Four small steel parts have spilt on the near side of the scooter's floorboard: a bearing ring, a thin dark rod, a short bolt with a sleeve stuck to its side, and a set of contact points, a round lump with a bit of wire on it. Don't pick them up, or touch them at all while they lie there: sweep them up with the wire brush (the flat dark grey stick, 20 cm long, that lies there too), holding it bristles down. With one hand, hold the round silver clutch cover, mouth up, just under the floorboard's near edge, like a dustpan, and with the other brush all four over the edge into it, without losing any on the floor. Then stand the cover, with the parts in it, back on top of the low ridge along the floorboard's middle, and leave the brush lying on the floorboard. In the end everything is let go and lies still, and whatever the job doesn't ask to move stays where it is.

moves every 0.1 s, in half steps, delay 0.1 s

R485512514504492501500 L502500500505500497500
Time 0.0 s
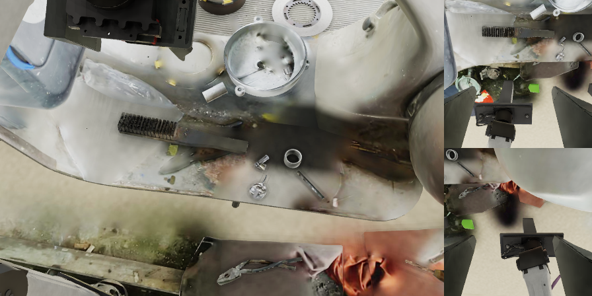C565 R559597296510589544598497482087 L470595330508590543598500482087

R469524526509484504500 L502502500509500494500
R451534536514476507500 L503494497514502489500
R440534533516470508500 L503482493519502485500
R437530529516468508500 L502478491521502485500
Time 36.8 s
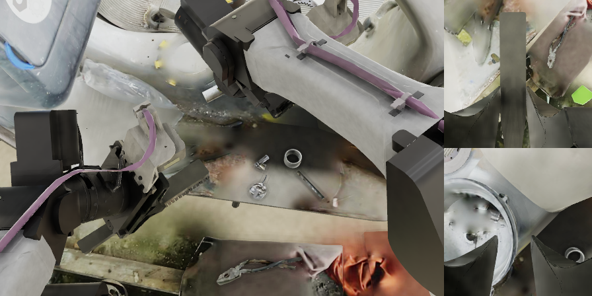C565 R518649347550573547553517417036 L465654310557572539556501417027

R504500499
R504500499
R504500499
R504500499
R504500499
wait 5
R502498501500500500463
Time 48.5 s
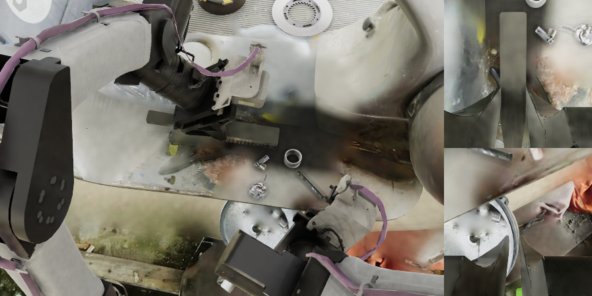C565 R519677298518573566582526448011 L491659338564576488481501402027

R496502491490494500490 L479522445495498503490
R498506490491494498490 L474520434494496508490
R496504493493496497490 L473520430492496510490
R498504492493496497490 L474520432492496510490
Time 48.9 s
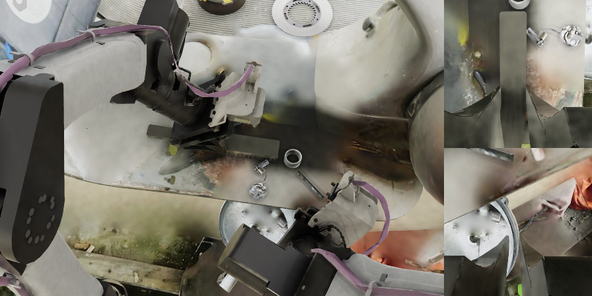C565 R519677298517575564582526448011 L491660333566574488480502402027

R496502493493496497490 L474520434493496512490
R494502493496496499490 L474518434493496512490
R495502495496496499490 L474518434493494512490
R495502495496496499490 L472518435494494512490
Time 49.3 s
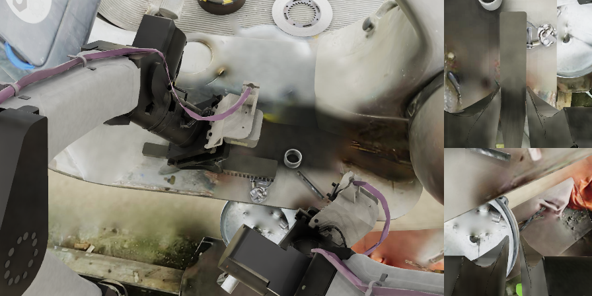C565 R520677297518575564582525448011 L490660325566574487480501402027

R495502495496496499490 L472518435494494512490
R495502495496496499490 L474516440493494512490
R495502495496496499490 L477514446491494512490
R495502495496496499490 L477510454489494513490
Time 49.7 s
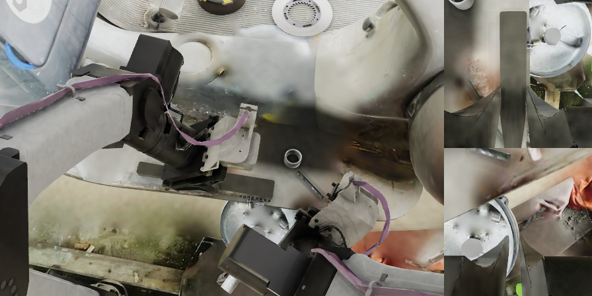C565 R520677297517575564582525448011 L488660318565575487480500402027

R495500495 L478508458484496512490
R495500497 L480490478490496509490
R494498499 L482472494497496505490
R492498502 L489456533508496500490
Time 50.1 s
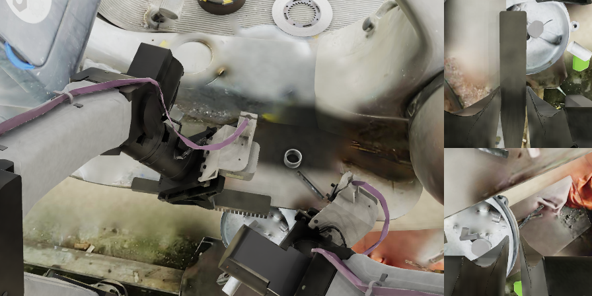C565 R520677297517576563582523449011 L487660312562576480481490402027

R492498502 L497442564516496496490
R492498502 L496456561516496496490
R502498500 L510476559512498499490
R512498497 L524490558506498501490
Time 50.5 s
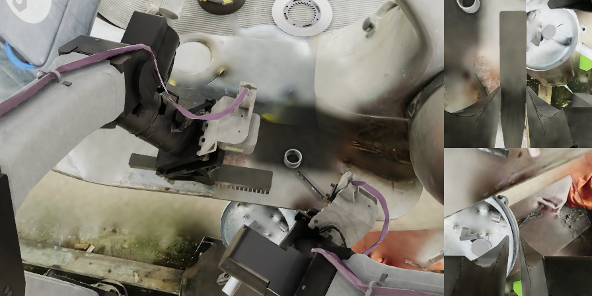C565 R520677297517576562583523449011 L488652320564575484481496402027

R519498495500502502490 L532490566507498503490
R531500493 L549496558505496503490
R535502492 L560502546503496505490
R535504492500504500490 L566506536499494506490
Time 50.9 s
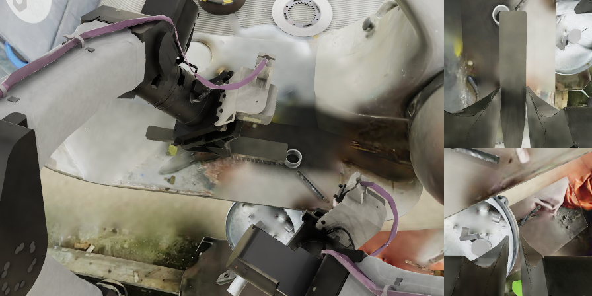C565 R522677296517576562582524448011 L495650329564575486479500402027

R523504495 L540506523497492507490
R523504495 L532506523497490507490
R525504494 L528508524500490508490
R525502494 L535508527501492506490
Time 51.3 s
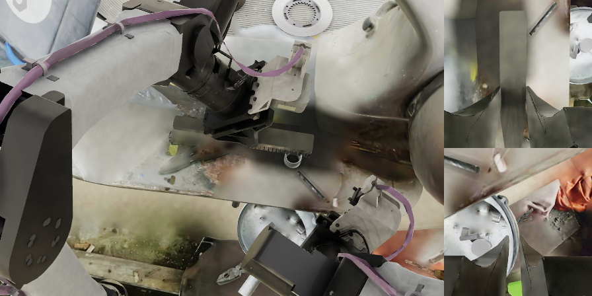C565 R527677295518576562581524447011 L504651333563576485479499402027

R521504495500502500490 L528508522499492506490
R518504496 L522506522499492506490
R513504495 L512504518501492506490
R515504494 L506508515503494505490
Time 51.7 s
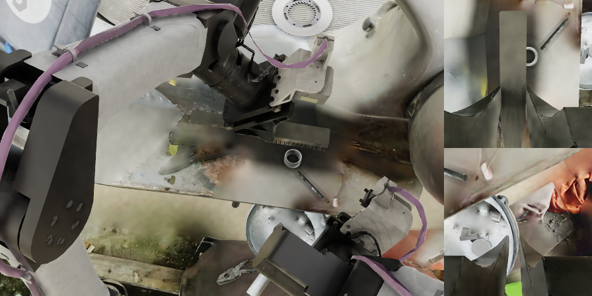C565 R529676295519576562581524446011 L510652335562577485480498402027

R517504494 L501514514503494503490
R521506493 L500518516501494504490
R519506493498502499490 L499520513501494504490
R519506493 L499520513501496504490
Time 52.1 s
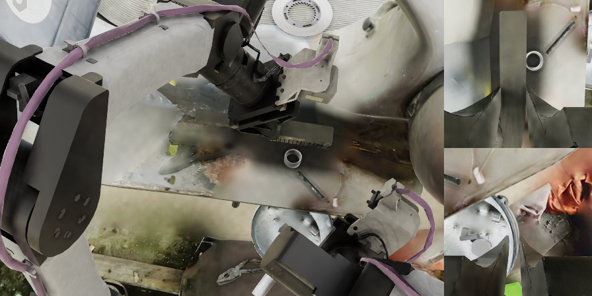C565 R532676294519576562580524446011 L511654336562577486480498402027

R515506494 L498514511503496503490
R513506493 L496512507501496504490
R511506493 L496508507503496503490
R509506494 L495506505501496504490
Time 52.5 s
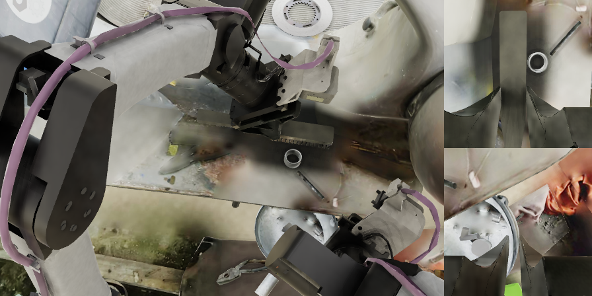C565 R532676294519576562580525445011 L511655337562577486481498402027

R509508494 L495506505501496504490
R509508494 L495508503501496504490
R509508494 L495506505501496504490
R509508494 L495506503501496504490
R509508494 L495506503501496504490
R509508494 L495506503501496504490
R507506496 L495506505501496504490
R503504497 L495506505501496504490
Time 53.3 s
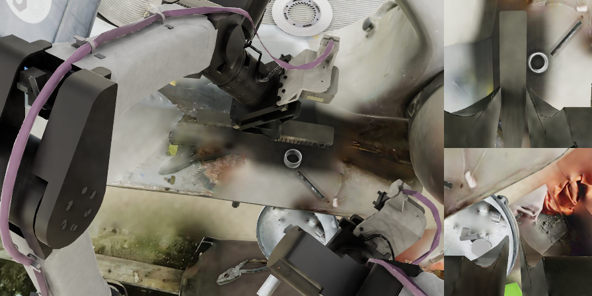C565 R533677294519576562580524445011 L511655337562577486481498402027

L495506503
L495504503
L495504503
L495504503
L495504503
L495504503
L497504503
L496504501
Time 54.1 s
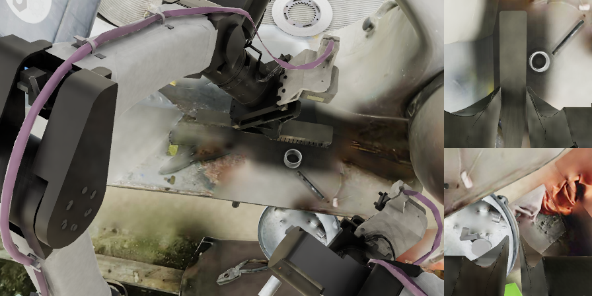C565 R534677294520576561580523445011 L511656338562578487481498402027

L498504500
L498502499
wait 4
L498516499
L497528497
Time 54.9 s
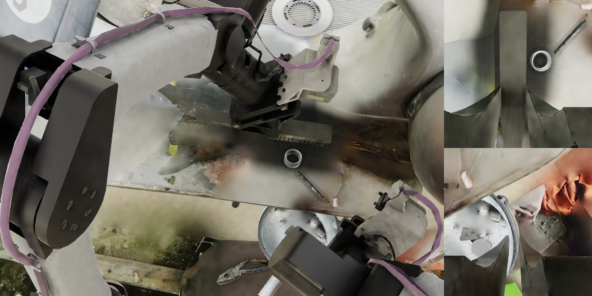C565 R534677294520576561580523445011 L511656338562578488482499402027

L494544491
L488554484495500503490
L487544472495500505490
L487530462495500505490
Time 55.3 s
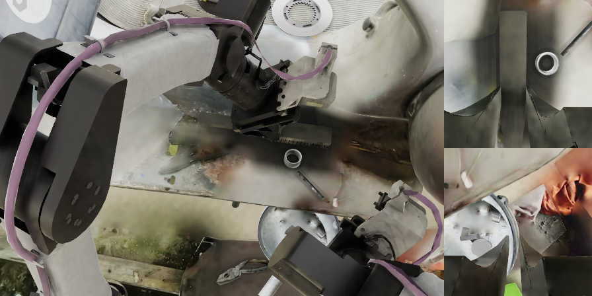C565 R534677294520576561580523445011 L511660339562577489482501402027

L484522450495500505490
L483520436491500506490
L479520429490498509490
L477520429490498509490
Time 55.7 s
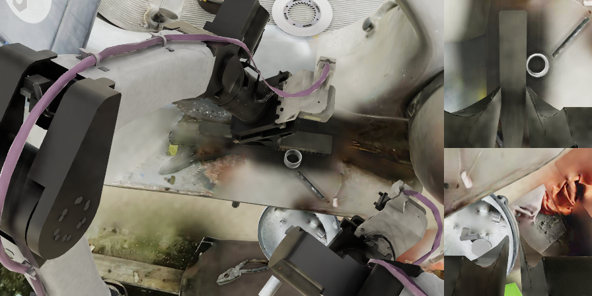C565 R534677294520576561580523445011 L511661333564577490481503402027

L476520432490496511490
L476518434490496511490
L477518436490496511490
L477518436492496510490
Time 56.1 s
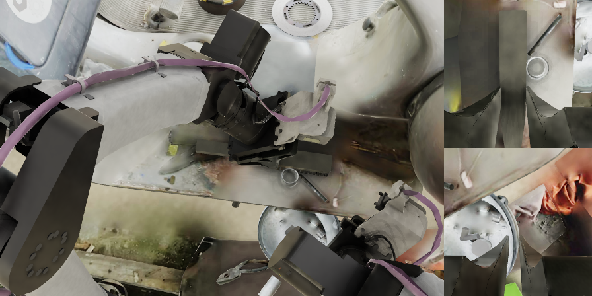C565 R534677294520576561580523445011 L510661327563577490481502402027

L475518436492496510490
L475518436492496510490
L475518438492496510490
L475516438492498510490
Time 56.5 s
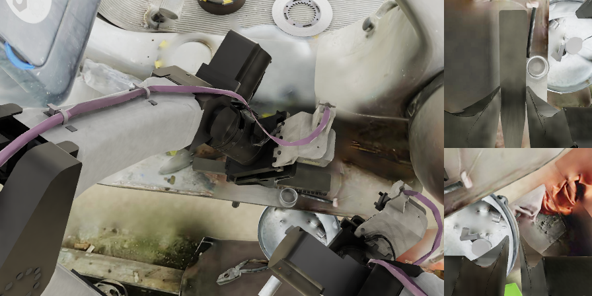C565 R534677294520576561580524445011 L509661318562578489481501402027

L475514444490498511490
L476514448488496511490
L477510456486496509490
L478506460484496510490
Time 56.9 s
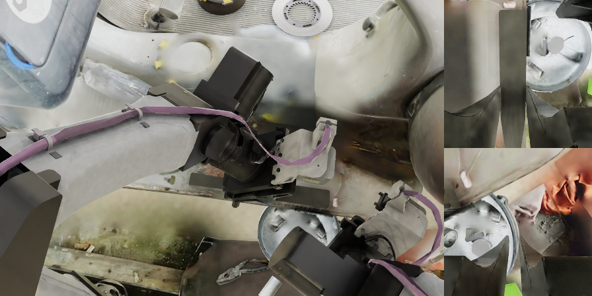C565 R534677293520577561580523445011 L508661313561578487481498402027

L480488478489498505490
L484470493494498501490
L483466533502498500490
L486464565511500495490
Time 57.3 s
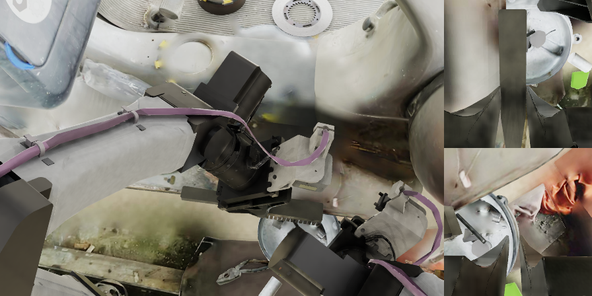C565 R534677293520577561580523445011 L505661309557580482483490402027

L489468583515502492490
L491482560511504495490
L492496545509506496490
L493500539509506496490
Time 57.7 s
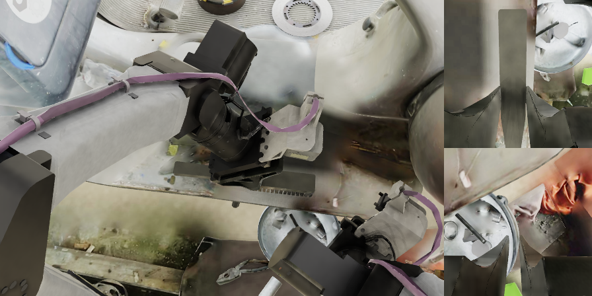C565 R534677293520577561580523445011 L503657318558580486484494401027

L493504539507504496490
L496502534507504496490
L498502527507504496490
L501504522507504496490
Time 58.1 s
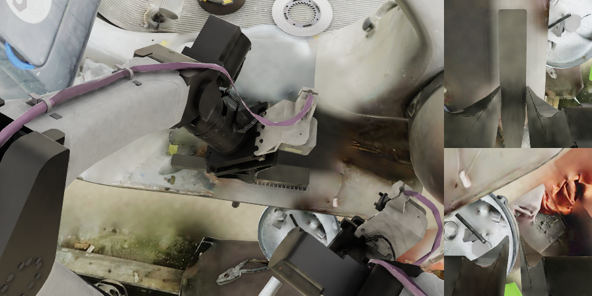C565 R534677293520577561580523445011 L502660322557581486483495402027

L502506518505502495490
L499510515
L496514511
L495512505
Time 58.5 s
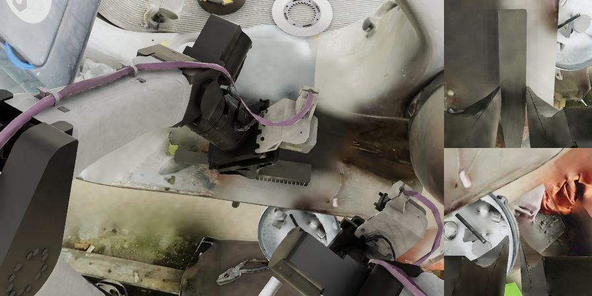C565 R534677293520577561580523445011 L503661324558580488483498402027

L492510500
L491510498
L491510498
L491510498
L491510498
L491510498
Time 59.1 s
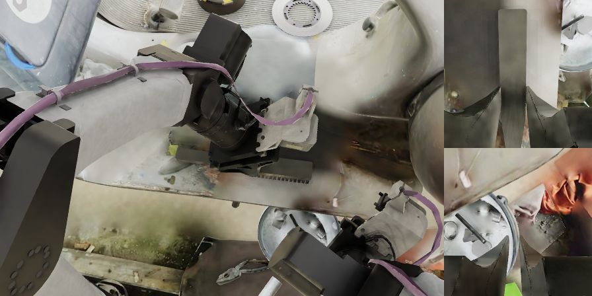C565 R534677293520577561580523445011 L503661325559580489483499402027

L491510498
L491510496
L491510496
L491510496
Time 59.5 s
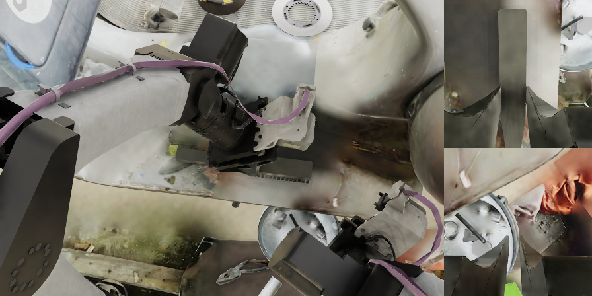C565 R534677293520577561580523445011 L503661325561579488482499402027

L491510496
L491510496
R494500483500496500490 L496504499500500502530
R488500466500490502490 L500500500500500500530
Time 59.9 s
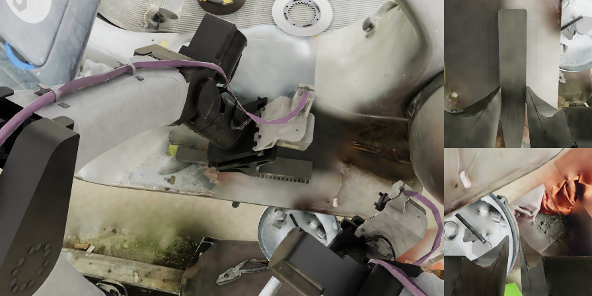C565 R534677293520576561580523445011 L503661325561578488482499402028

R483496446500486502490 L500500502500500500525
R483490434500484502490 L503492505
R489454453503492505490 L499470506
R493420477504498509490 L494448508
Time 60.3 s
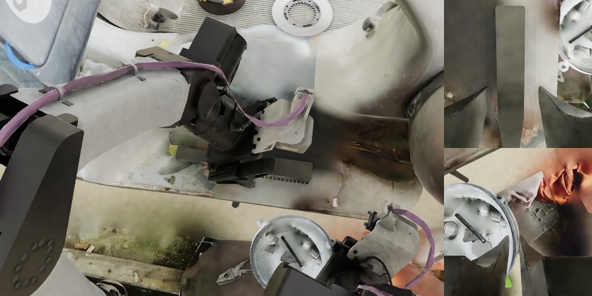C565 R532676285516577561586519453011 L502662324560579486481497402056

R482388504508504515490 L472422502504490499500
R463370519511502520490 L459396508514482497500
R461384536510502516490 L446406498516472498500
R468404549507502511490 L440434487515468501500
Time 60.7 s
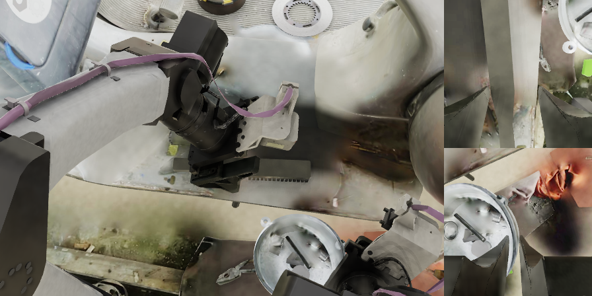C565 R531659284514577563585523453011 L494653322559580490489496401056

R475424549 L440468471505466505500
R478446556 L436486464500466508500
R476462563497496497490 L436484466500464508500
R470468573497494497490 L432484465500462508500
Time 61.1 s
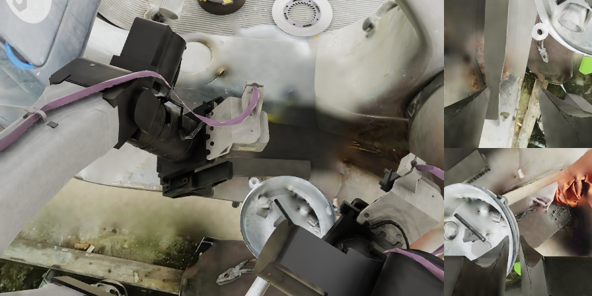C565 R528651293515575564582527450011 L485651317557582499503497400056

R472474548496492499490 L456484478501472504500
R471474550496492501490 L456486479501472504500
R467472559497494503490 L450486473499470506500
R461468577 L438486465502466508500
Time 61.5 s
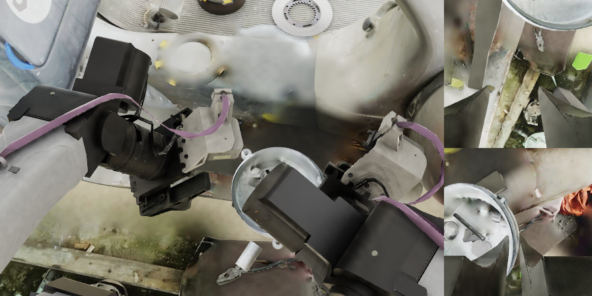C565 R525648302517576563583524449011 L476650312554584507518497402056

R467472553499494504490 L458484479503476505500
R470474554499494502490 L468488485503480503500
R468474563497494505490 L472490486501482504500
R463470580499496504490 L469490483501482504500
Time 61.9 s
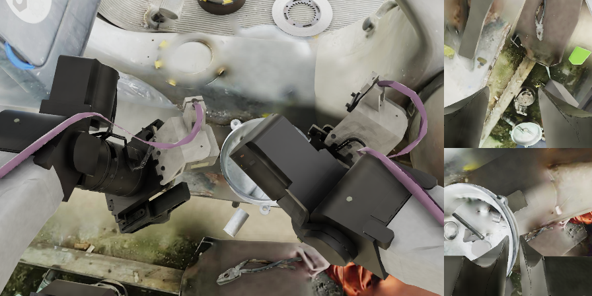C565 R521646313518576563582523448011 L468649308550586513530497405056

R470474556499496506490 L479490489502486501500
R471476558499496506490 L488492494502492501500
R470478567499496504490 L497492497
R467476586 L500490498
